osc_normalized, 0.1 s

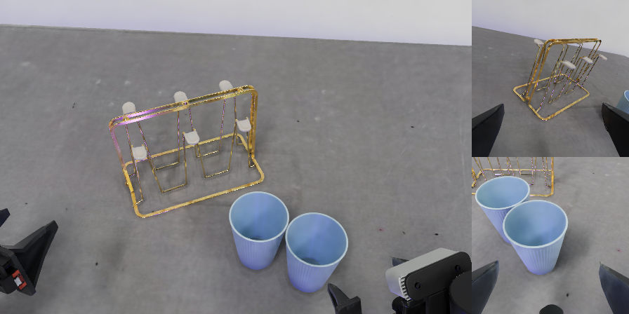R 211 -178 127, 72 43 -54, 48 -87 -6, 88. L 216 233 168, 90 -37 -21, -29 -90 32, 88. Camera -39 -49 622, 65 7 -76, 11 -99 0

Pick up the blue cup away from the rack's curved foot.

[-0.006, 0.009, -0.013, -0.020, 0.011, 0.020, -1.00, 0.000, 0.000, 0.000, 0.000, 0.000, 0.000, -1.00]
